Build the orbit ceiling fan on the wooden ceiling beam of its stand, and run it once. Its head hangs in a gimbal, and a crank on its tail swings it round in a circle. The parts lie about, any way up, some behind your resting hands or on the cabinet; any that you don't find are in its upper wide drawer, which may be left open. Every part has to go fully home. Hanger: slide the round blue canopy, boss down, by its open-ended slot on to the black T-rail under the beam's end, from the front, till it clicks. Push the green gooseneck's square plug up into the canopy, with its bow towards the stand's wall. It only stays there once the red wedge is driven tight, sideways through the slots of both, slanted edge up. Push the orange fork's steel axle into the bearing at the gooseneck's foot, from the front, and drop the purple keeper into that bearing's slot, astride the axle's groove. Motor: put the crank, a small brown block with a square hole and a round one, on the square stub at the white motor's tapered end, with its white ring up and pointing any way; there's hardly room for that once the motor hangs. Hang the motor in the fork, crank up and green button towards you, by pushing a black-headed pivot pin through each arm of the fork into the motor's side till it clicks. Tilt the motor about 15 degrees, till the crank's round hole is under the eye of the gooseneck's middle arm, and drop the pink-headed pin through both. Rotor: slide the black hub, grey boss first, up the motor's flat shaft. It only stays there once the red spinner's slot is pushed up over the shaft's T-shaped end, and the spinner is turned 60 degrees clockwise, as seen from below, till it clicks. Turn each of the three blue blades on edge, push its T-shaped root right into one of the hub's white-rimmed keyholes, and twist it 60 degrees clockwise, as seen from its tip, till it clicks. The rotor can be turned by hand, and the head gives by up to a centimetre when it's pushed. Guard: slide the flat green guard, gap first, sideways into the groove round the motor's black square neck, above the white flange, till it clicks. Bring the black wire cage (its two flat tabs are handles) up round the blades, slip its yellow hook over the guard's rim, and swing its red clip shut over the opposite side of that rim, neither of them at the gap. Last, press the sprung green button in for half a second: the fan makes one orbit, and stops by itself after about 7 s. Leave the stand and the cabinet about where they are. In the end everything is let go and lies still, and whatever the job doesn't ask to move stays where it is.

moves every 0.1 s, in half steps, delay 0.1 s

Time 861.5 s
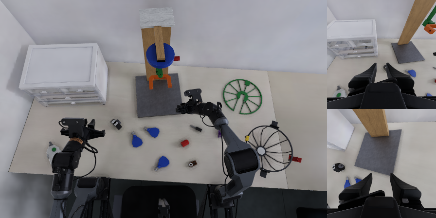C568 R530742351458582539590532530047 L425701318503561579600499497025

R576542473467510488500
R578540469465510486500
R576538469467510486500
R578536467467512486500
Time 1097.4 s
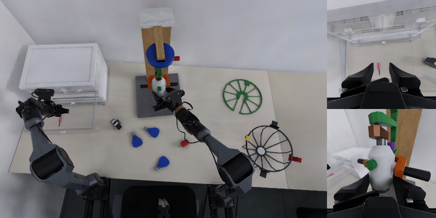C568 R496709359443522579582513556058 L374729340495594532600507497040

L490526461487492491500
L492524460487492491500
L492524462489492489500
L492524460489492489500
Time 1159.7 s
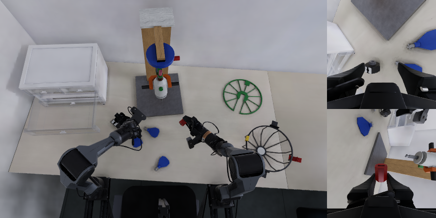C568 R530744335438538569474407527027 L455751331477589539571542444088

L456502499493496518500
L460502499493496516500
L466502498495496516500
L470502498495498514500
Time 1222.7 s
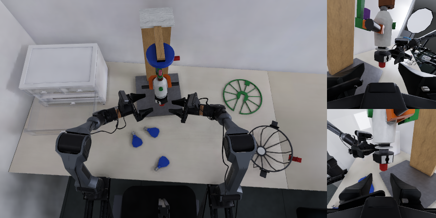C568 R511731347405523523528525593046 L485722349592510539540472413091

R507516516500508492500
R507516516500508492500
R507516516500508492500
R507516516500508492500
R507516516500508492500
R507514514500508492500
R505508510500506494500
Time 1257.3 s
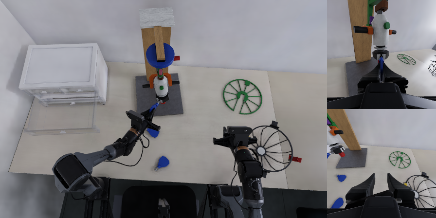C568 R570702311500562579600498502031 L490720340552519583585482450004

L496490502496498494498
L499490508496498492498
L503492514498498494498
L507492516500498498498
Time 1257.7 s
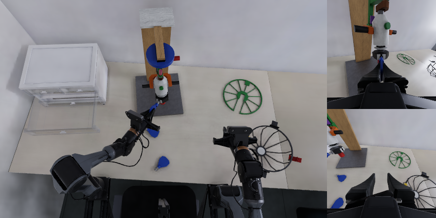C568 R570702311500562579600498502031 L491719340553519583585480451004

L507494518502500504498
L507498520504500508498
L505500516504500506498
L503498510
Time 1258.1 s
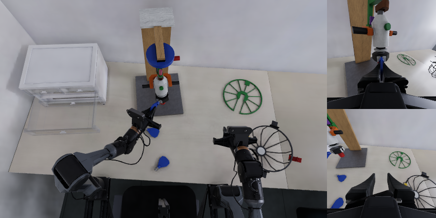C568 R570702311500562579600498502031 L492719342552519583585482451004

L500496506
L500496506
L500496506
L498496506
L500496506
L500496506
L500496506
L500496506
L500496506
L498498504
L498498504
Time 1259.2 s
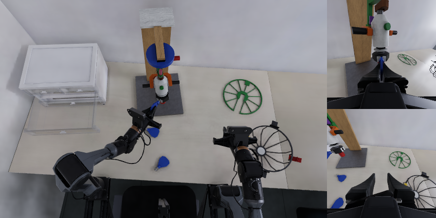C568 R570702311500562579600498502031 L492719343552519583585483451004

L500496502
hold
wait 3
L506500502500496496498
L510502503500490492498
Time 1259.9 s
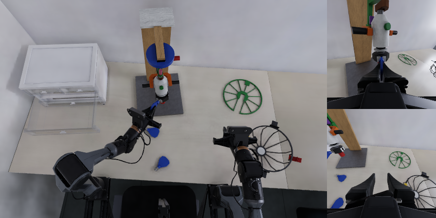C568 R570702311500562579600498502031 L492719343552519583585483451004

L510502507502488494498
L509502509504490498498
L505502512504494502498
L503502514
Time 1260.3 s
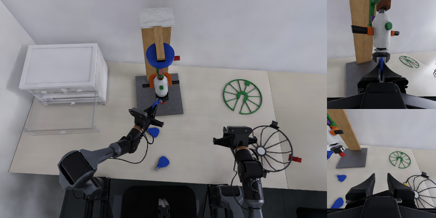C568 R570702311500562579600498502031 L493720344547517586588482455004

L503500510
L504500508
L502500508
L502500508
L502500506
L502500506
L502500506
L502500506
L502500506
L502500506
L502500506
L502500506
L502500506
L502500506509502515498
L502500506516504527498
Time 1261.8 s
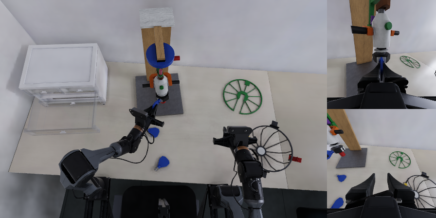C568 R570702311500562579600498502031 L493720345547517586588484455004

L502502506520506537498
L502500506521506541498
L502502504523506543498
L504502504523508543498
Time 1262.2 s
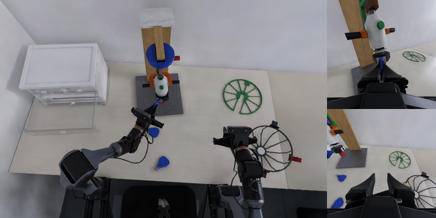C568 R570702311500562579600498502031 L494720345547517586587509451004

L504500504523506541498
L504500504521506541498
L504502504523506543498
L504502504521506541498
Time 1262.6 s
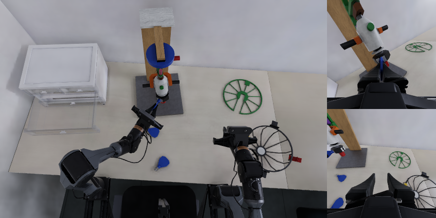C568 R570702311500562579600498502031 L493720345547517586579535450004

L504500504521506541498
L504502504521506541498
L506500504521508541498
L506500504521508541498
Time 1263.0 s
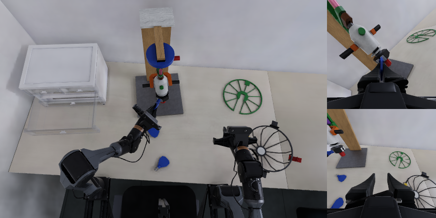C568 R570702311500562579600498502031 L493720345547517587566558453004

L504502504521506541498
L504502504521506541498
L504500504521506541498
L504500504521506541498
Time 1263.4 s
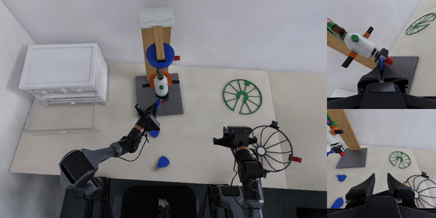C568 R570702311500562579600498502031 L493720345547517587548577459004

L504500504514504527498
L506502502509504519498
L508502501507504514498
L508502500505504512498
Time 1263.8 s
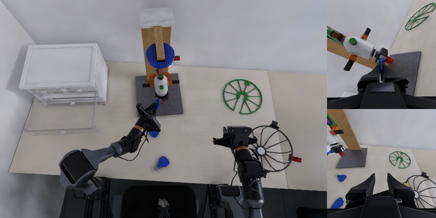C568 R570702311500562579600498502031 L493720345546517587543581461004

L508502501505504512498
L508502501505504512498
L508500500505504512498
L508502500505504512498
L508502500505504512498
L508502501505504512498
L508502501505504512498
L508502500505504512498
L508502500505504512498
L502500496500504506498
L493498490494504498498
L489498483490504493498
L487496479485502489498
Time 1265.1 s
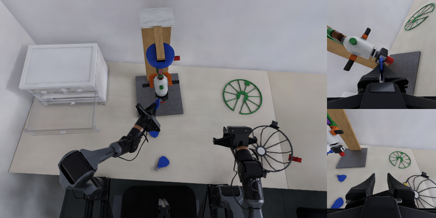C568 R570702311500562579600498502031 L493720345546519587544580459004

L489498481489502491520
L491500487494500494520
L493500490496500496513
L493504490
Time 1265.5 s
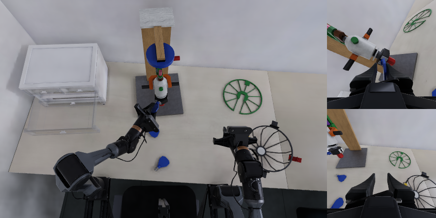C568 R570702311500562579600498502031 L492718343548520585546577456022

L494506492
L494508492
L493508490
L495508490
L495508490
L493506482
L490506475
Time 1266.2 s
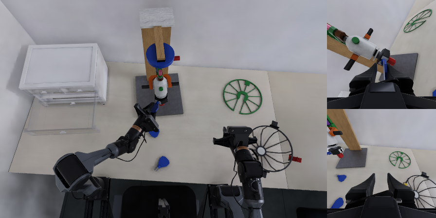C568 R570702311500562579600498502031 L492718343548519586546577457023

L484504465
L479504459
L475504453
L475504455
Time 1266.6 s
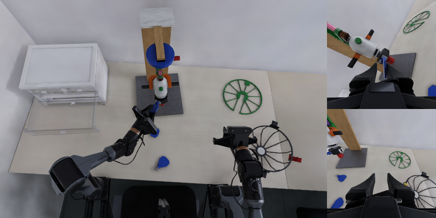C568 R570702311500562579600498502031 L490717339548519585546577456023

L475504459
L482506471
L484506475
L486508475
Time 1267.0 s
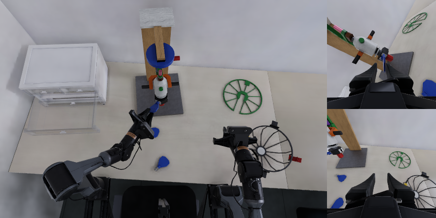C568 R570702311500562579600498502031 L487716335548519585546577456023

L486506475
L484508475
L484508475
L484508473
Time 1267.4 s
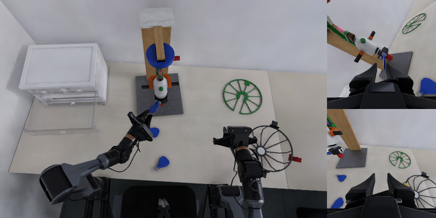C568 R570702311500562579600498502031 L486715332548519586547577457023

L489510479
L491510485
L493512488
L493510488
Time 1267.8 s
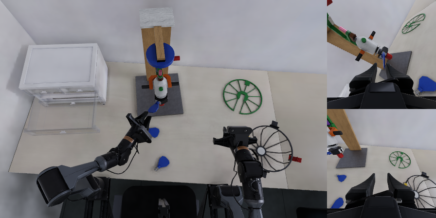C568 R570702311500562579600498502031 L485715331548519586547577457023

L493510488
L493512490
L495512490
L493512490
L493512490
L493512490
L493512490
L493512490
L493512490
L495512490
L498508494
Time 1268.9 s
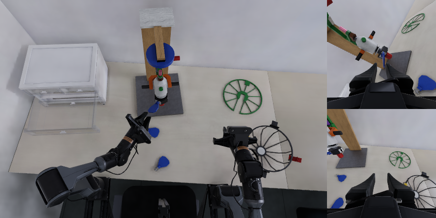C568 R570702311500562579600498502031 L484715330548520586546577456023

L500504496
hold
hold
L508496496491496485478
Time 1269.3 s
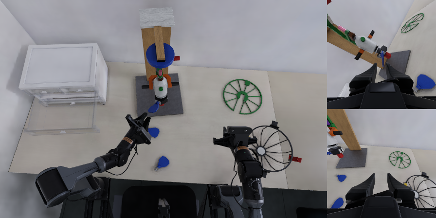C568 R570702311500562579600498502031 L484716330548520585546577456023

L516488493486492471478
L519484491482488461491
L522478493481484455500
L520478493481482455500
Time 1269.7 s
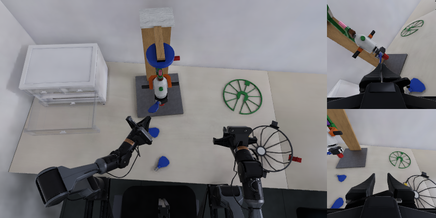C568 R570702311500562579600498502031 L487715327547521585560563451000

L518482493481480455500
L518488495479480457500
L520490497479478459500
L522490501481476459500
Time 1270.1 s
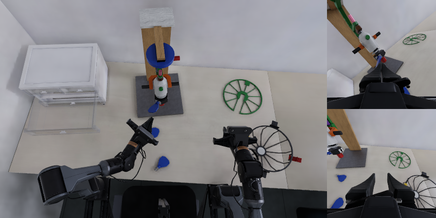C568 R570702311500562579600498502031 L489713325544521587576544452000

L522490505483476459500
L523490513483474459500
L525490516484472461500
L527492518486472461500
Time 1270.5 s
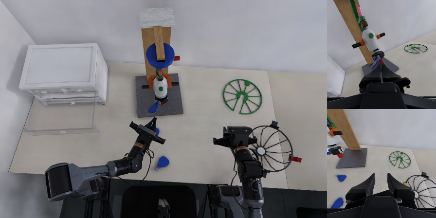C568 R570702311500562579600498502031 L493712326537522590589520459000

L525496518486472463500
L523502523488472465500
L522506525488472469500
L518508535493480476500
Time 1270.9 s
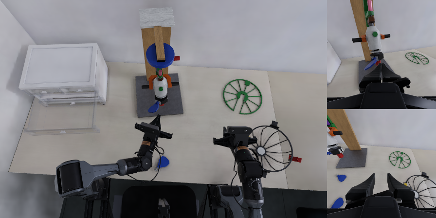C568 R570702311500562579600498502031 L498712329526524594597496474000

L517510545495486484500
L511510553499494490500
L507512556502500496500
L493510541504516496500
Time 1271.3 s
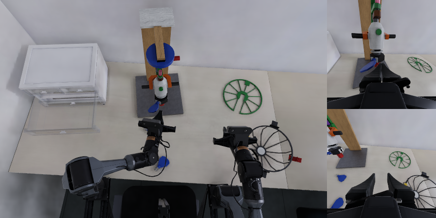C568 R570702311500562579600498502031 L499714335521525595597489481000

L478508527504526494500
L463510516503534492500
L455506513503538492500
L453506519503540490500
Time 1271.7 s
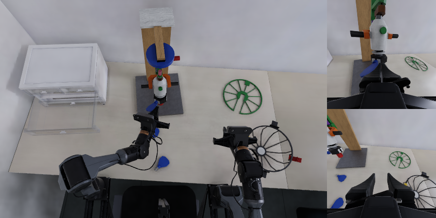C568 R570702311500562579600498502031 L494716340535522591594485468000

L455506523503542490500
L463508524503540492500
L473508522503538492500
L481506517504532494500
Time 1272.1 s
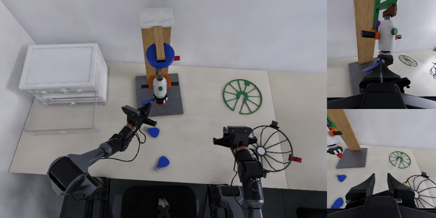C568 R570702311500562579600498502031 L485717345556518581583481447000

L489506517504526494500
L491508519502520496500
L493506518502516496500
L497502516502512496500
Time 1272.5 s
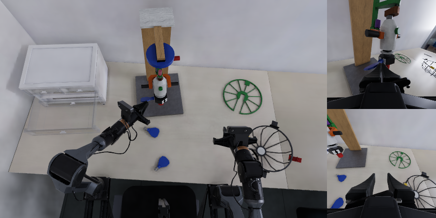C568 R570702311500562579600498502031 L483719347565517574576479438000

L499498516502512496500
L497498518502512496500
L495498520504512494500
L497500518504512494500
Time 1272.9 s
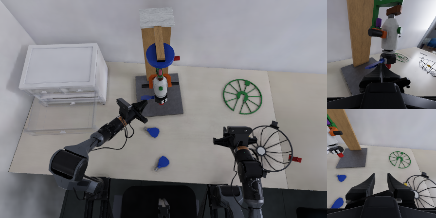C568 R570702311500562579600498502031 L482719349569516570572478434000

L499498512502508496500
L501496510
L500496508
L500496508
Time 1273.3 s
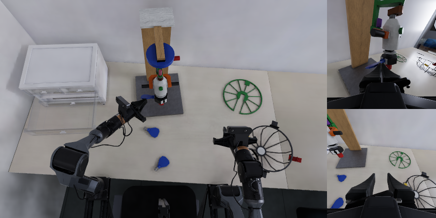C568 R570702311500562579600498502031 L481719351572515568569477431000

L500498506
L500498506
L500498506
L500498506
L500498506
L500498506
L500498504
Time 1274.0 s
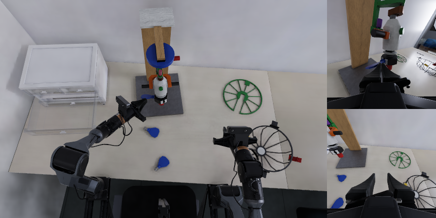C568 R570702311500562579600498502031 L481719351572515568569477431000

hold
hold
hold
R471498510506492506493 L495496488502498500500
R441494520511482511493 L489496477500494502500
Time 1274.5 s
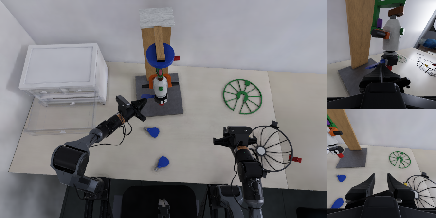C568 R569703311499562579600499503028 L481719351572514567569477431000

R431492524515478515500 L484496469500492502500
R425488525517478519500 L478498469500488506500
R415490525517476521500 L478504469499488510500
R419492523515478521500 L478508473499488512500
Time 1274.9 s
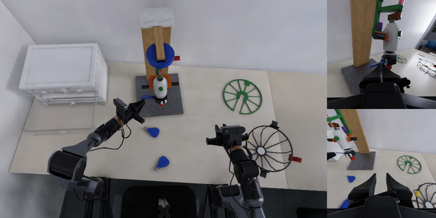C568 R557701314483554583598506516025 L478718347569514571572478435000

R419490517513478523500 L477514477499488516540
R415488511514478525500 L475520482499488520540
R420490509511480523500 L475522486499490522532
R420488503512480525500 L473528492500488526513
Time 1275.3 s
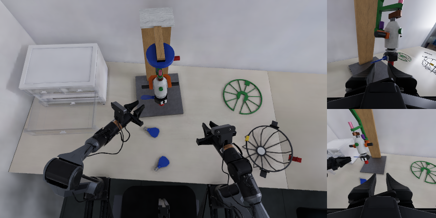C568 R543699315466544583594517530025 L475719345563519575578484439041

R416488499512480529500 L474532496498488530500
R424488497510482527500 L474532498498490530500
R423488491510482527500 L474538496496490532500
R421486483508482530500 L472542496496492536500
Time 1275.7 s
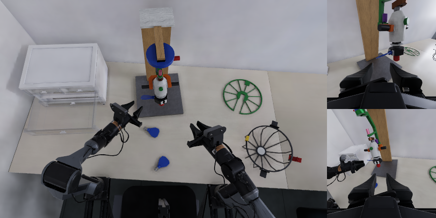C568 R530698314450534580586528542025 L471723346555528579582496443044

R429488484508484528500 L476540496496494534500
R430486476506484530500 L473542492494496536500
R428484470504482532500 L473544488492498539500
R438486472504484530500 L477538487492498533500
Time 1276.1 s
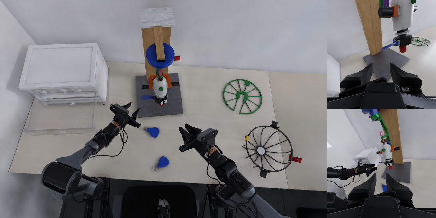C568 R519696310439523575577538551025 L467729346548538579583509446044

R442486466502484532500 L477540483490500535500
R439486456502482534500 L477542479488502537500
R447488461502484526500 L481534481490504533500
R451488455500486530500 L482536475486508533500
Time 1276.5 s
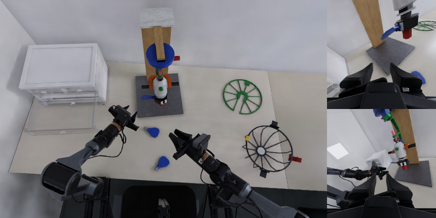C568 R509694303428511568563550559025 L463736344539551577580522444044

R453490447498486534500 L484536471484510533500
R463492454498488528500 L488530473488508527500
R481494477499496516500 L490534465484514531500
R492498495500500508500 L489538459480518533500
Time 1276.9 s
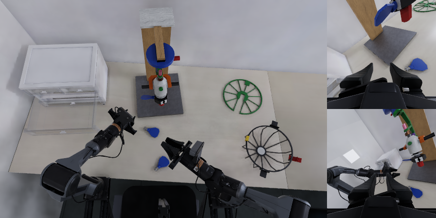C568 R502693294421500562549561563025 L460742340533563570572531438044

L487544449476520536500
R498502502 L486544443474524538500
R498502500 L486540439474526536500
R496504500 L486538437474530536500
